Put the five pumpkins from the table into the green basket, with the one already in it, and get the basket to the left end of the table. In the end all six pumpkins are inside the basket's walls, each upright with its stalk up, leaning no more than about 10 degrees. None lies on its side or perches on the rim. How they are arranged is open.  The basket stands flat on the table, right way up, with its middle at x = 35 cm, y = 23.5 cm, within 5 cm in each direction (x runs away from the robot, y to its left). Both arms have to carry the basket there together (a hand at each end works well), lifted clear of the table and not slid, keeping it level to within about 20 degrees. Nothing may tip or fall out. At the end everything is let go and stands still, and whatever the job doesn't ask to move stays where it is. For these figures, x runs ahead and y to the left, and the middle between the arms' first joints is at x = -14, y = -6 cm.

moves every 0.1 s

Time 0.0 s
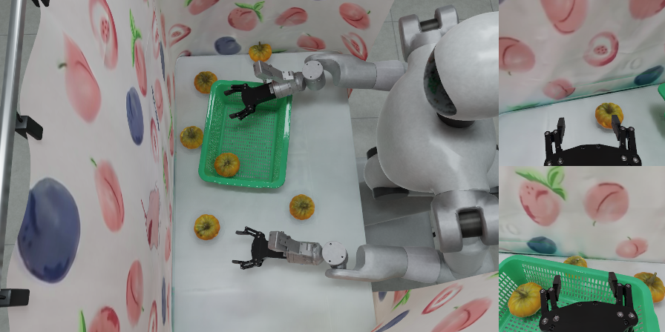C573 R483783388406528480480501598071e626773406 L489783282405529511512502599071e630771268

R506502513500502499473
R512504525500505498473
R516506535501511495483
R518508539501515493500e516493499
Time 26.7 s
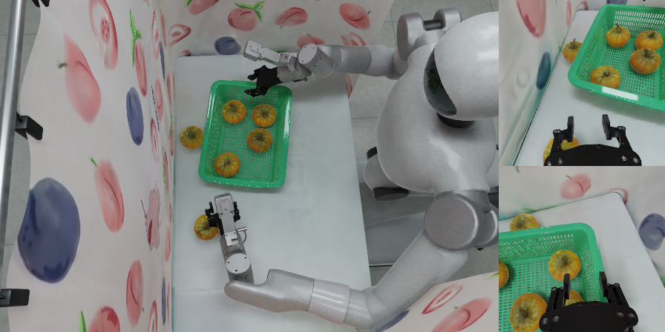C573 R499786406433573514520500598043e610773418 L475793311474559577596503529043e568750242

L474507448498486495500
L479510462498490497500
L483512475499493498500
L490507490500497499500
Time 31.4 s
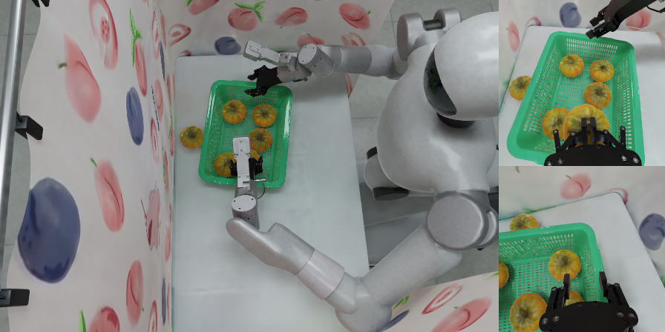C573 R499786406433573514520500598043e610773418 L496782346500563577599491508004e559747248

hold
L504509503500501500496
L509519506499502500496
L515533508498504498496
L518539509498505498496
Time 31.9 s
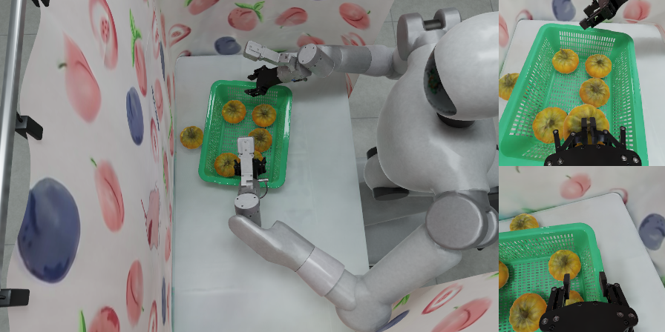C573 R499786406433573514520500598043e610773418 L500791348503565576599490504004e560749250

L516537507498504498496
L512531506498503498496
L507523504
L504517503
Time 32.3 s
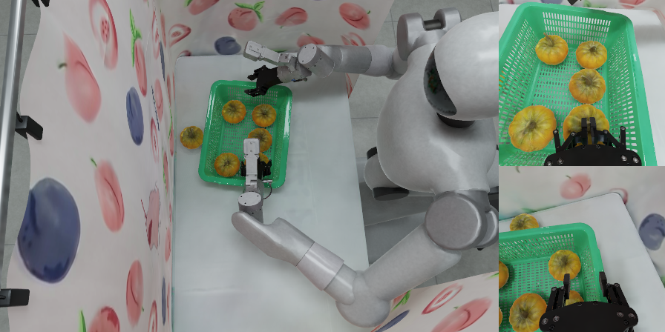C573 R499786406433573514520500598043e610773418 L504802350507566574599488501004e561752252

L502513501
L501510501
L500505501500500500514e497497500
L500501501500500500512e497497499
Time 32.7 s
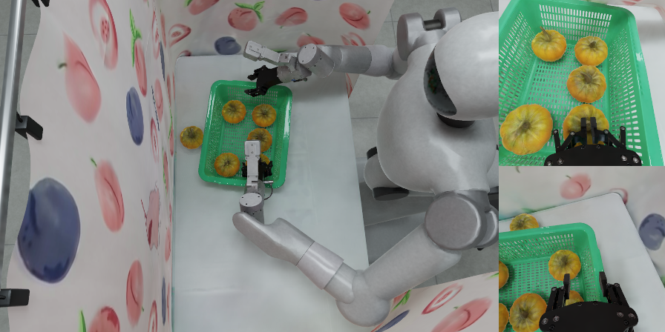C573 R499786406433573514520500598043e610773418 L505806351507566574599488501010e561753253

L498499499500501500509
L498499500
L498498501
L499498501
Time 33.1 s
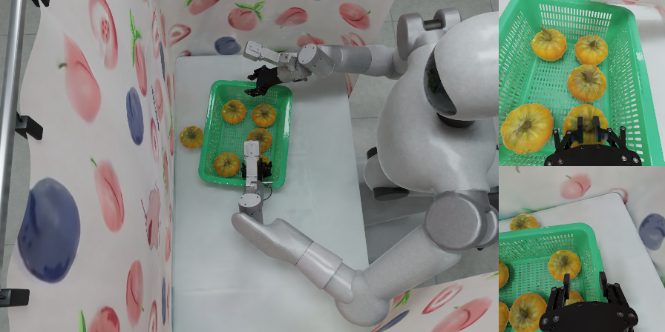C573 R499786406433573514520500598043e610773418 L504806351508566574599488500015e561752253

hold
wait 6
R499501501 L499492499500497501513
R499502501 L497484498499494501513
R500503503 L496484496499489500521
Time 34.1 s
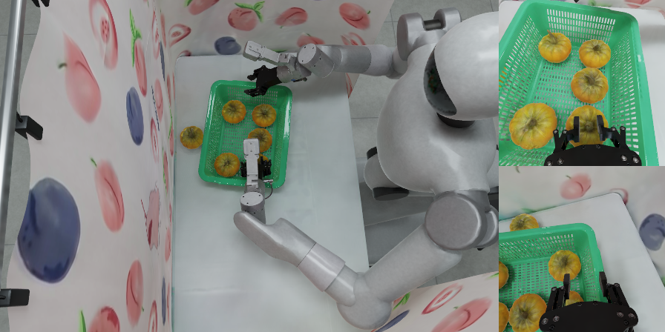C573 R498786406433573514520500598043e610773420 L503802350502567574599489507029e562752251

R500503503e502489526 L496486496500485501514
R500503504500500501500e502487531 L497489494500483501512
R501502506 L497491493500482501506
R502504504501498501500 L496492493499482500500
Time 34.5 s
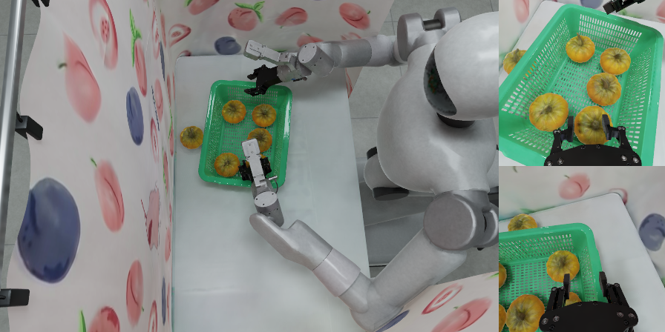C573 R498787407432572513519501598043e611769428 L500797347482568571594491532043e570756248

R501503503e505489518 L497492493499482500500
R502503505501499501500e504488520 L496492494499482501500
R501503504 L497493494500482501500
R502504504501498501500 L497492494500482500500
